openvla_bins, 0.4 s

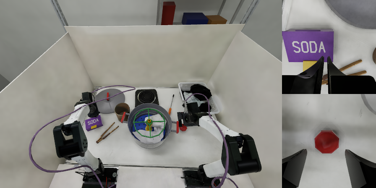R 327 226 856, -2 24 97, 100 -6 3, 75. L -349 165 883, -16 27 95, 92 -31 24, 5. Camera 873, -2 -65 -76

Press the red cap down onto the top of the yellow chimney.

128 139 140 128 128 128 226 128 128 128 128 128 128 16
